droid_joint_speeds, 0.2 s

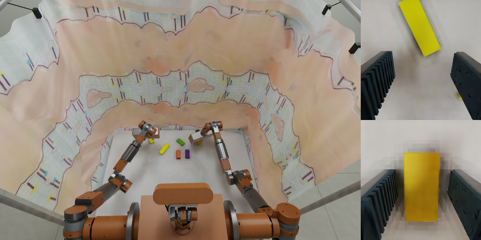R joints 144 -98 -97 -46 4 85 -10, 624 -137 20, 25 10 -96, 37 -93 0, 42. L joints -124 -98 125 -81 -5 100 -36, 604 199 86, 26 0 -97, 0 -100 0, 48. Camera -118 19 1336, 57 -2 -82, -2 -100 1

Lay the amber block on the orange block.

[-0.02, 0.00, 0.00, -0.02, 0.00, 0.00, 0.00, 1.00, 0.00, 0.00, 0.00, 0.00, 0.00, 0.00, 0.00, 0.46]
